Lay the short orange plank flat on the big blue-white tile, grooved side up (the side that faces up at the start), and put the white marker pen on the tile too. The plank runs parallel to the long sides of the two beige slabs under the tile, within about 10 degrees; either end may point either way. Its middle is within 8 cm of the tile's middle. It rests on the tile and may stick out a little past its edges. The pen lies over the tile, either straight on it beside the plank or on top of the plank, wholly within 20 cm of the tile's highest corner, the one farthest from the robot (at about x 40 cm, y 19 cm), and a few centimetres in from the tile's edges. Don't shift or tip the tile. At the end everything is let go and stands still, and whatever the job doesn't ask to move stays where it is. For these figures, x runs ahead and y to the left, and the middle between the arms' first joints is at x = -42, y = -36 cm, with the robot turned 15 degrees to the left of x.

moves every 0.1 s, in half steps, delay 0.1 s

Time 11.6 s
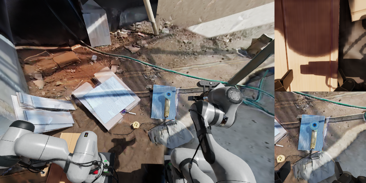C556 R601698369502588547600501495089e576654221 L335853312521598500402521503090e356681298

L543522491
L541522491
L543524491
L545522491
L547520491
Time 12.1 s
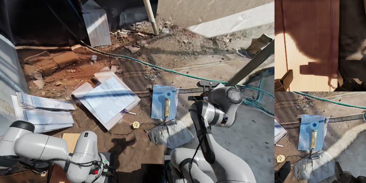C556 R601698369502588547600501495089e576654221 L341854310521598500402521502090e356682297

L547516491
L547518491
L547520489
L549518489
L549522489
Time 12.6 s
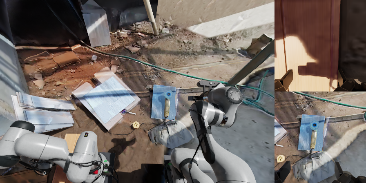C556 R601698369502588547600501495089e576654221 L346855309520598500402520501090e356682298

L551518489
L551514489500506498500
L553512489500506498500
L551512489500506498500
L549514491502506498500
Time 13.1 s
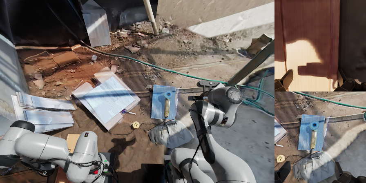C556 R601698369502588547600501495089e576654221 L351856306520598500402520501090e356682298

L547518491502506498500
L547520491502506498500
L547522491502506498500
L551524491502506498500
L555522489502508496500
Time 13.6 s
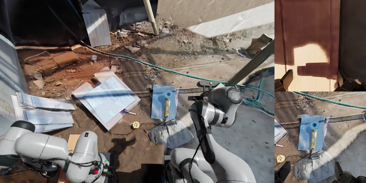C556 R601698369502588547600501495089e576654221 L356856305519598500402519501090e356683298

L559524488502508496500
L563524488500508496500
L563524486500508496500
L565522486500508494500
L567518486502508494500
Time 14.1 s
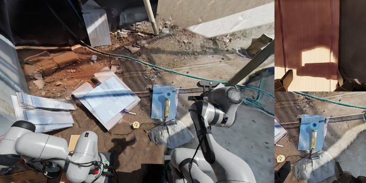C556 R601698369502588547600501495089e576654221 L360856303518598500402518500090e356684298

L567518486502508494500
L565518488502508494500
L563514488502508494500
L567518488502510494500e490530499
L573518489502510494500
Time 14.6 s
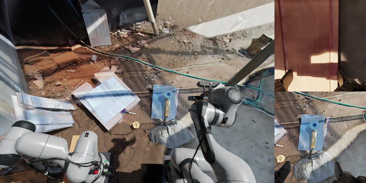C556 R601698369502588547600501495089e576654221 L365856301519598499402519500090e355684299

L571522488502508494500
L565526490502508494500
L563528490502508494500
L567528488502510494500
L569524490502510492500
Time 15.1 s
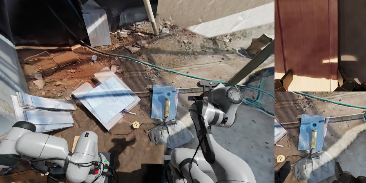C556 R601698369502588547600501495089e576654221 L371856299518598500402518500090e355686298

L573520491501508492500
L570516494501508488494
L566514496501508484494
L554510499501508478486
L552504499502508472490
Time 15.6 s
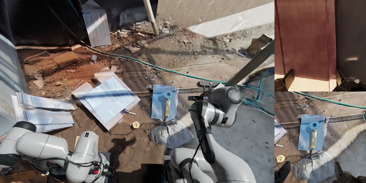C556 R601698369502588547600501495089e576654221 L374856298518598499402518501085e355686298

L548502499502508468482
L552498499502508462489
L552500499504506464487
L556502500504506464494
L558506500506506472500
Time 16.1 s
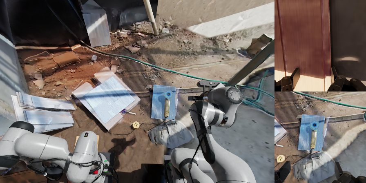C556 R601698369502588547600501495089e576654221 L372854298527596498404527501065e356682296

L562508500505508478500
L562510500505508482500
L562508500505508482500
L562508500505508482500
L562508500505508482500
L500500500500500500500
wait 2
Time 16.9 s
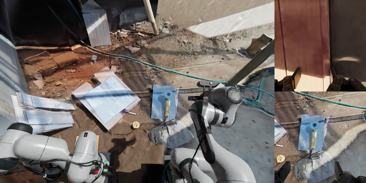C556 R601698369502588547600501495089e576654221 L371853298531595498405531500062e356681294

hold
hold
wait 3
L510498507503506490500
L517498509505512482500
L525502514505510482500
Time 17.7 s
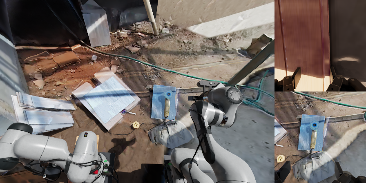C556 R601698369502588547600501495089e576654221 L371853298531595498405531501062e356680294

L533502518505506486500
L537502520507504490500
L541502525506504492500
L545502523506502492500
L547506523504502492500
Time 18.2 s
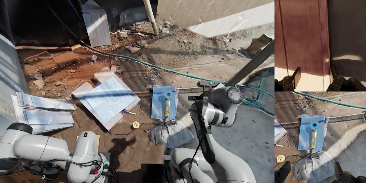C556 R601698369502588547600501495089e576654221 L372853299535594497406535504062e356680294

L547508519504502492500
L545512515504502492500
L545516511502500494500
L544520509502500494500
L544518509502500494500
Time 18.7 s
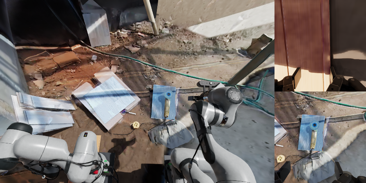C556 R601698369502588547600501495089e576654221 L373853301535594498406535505062e356680294

L544518509502500494500
L544516507502500492500
L544516507502500492500
L544516507502500492500
L500500500500500500500
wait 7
L508498501501500492500
L520500499501498486500
L532500498501498486500
L542502499503498486500
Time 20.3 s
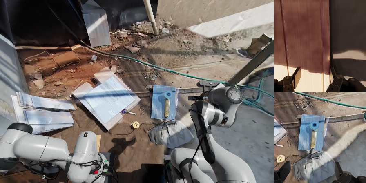C556 R601698369502588547600501495089e576654221 L373853301536593498407536505062e356680294

L554502497503498488500
L564504498503498488500
L568506498503498488500
L570508496503498488500
L570504496503498488500
L572500495503498488500
L572500495501498488500
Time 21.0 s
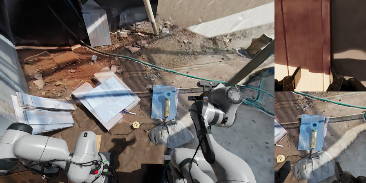C556 R601698369502588547600501495089e576654221 L374853301536593498407536505063e356680294

L573498493501498488500
L573494491501498486500
L573492491501498484500
L575486489499498482500
L577482489499498480500
L579476489500498476500
L581470489500498472500
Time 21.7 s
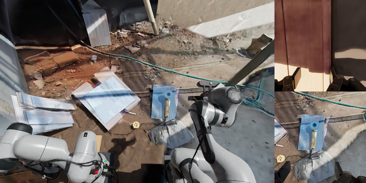C556 R601698369502588547600501495089e576654221 L374853302536593499407536505063e357680294

L583464489500498468500
L583462489500498464500
L585462489500500464500
L587462489500500464500
L587464489500500464500
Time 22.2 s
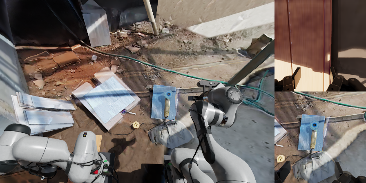C556 R601698369502588547600501495089e576654221 L374849301543590498410543504063e358677291

L589464490500500462500
L591464490500500462500
L593464490502500462500
L595464490502498462500
L595462490503498460500
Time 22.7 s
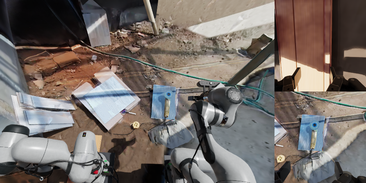C556 R601698369502588547600501495089e576654221 L374845301551586497414551504063e358675289

L597460490503498460500
L597460490503500460500
L599460490503500460500
L599458490503498458500
L599458490503498458500
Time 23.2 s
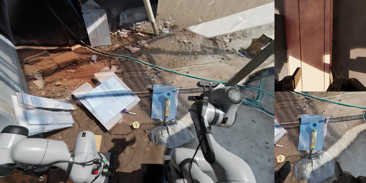C556 R601698369502588547600501495089e576654221 L374842301558581496419559503063e359674288

L601458490505498458500
L601460490505498458500
L601460492505498458500
L603458492505498458500
L603458492505498458500
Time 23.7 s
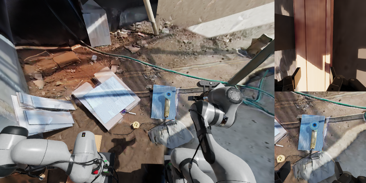C556 R601698369502588547600501495089e576654221 L375838301566575495425566502063e359673287

L603460492505498458500
L603460492505498456500
L603460492505498456500
L603462492505498456500
L603466494505498458500
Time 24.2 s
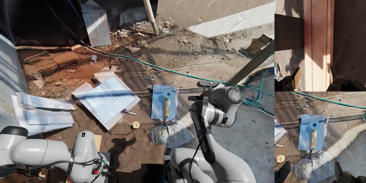C556 R601698369502588547600501495089e576654221 L375832301574567495433574502063e359673287

L603470494505496458500
L601472494505496458500
L601474494507496458500
L599476494507498458500
L598480496507498458500
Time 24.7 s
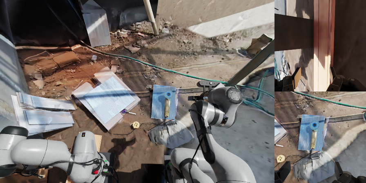C556 R601698369502588547600501495089e576654221 L377827301580559494441580501063e359673287

L596484496507496458500
L594488496507496458500
L592490496507496458500
L590494498506496460500
L590496498506496460500
